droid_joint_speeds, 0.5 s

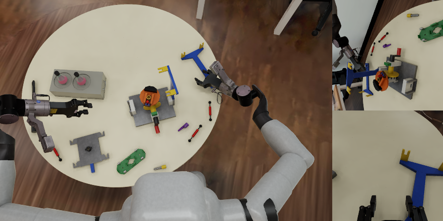R joints 48 49 -68 -67 56 3 21, 609 -220 67, 69 56 -46, 65 -76 5, 51. L joints -64 75 57 -82 -27 -66 -73, 419 276 281, 11 -77 -63, -24 59 -77, 36. Camera 63 -4 1176, 33 -2 -94, -11 -99 -2

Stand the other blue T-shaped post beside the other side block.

[-0.40, -0.19, 0.43, 0.19, -0.04, -0.25, -0.35, 0.28, 0.00, 0.00, 0.00, 0.00, 0.00, 0.00, 0.00, 0.48]
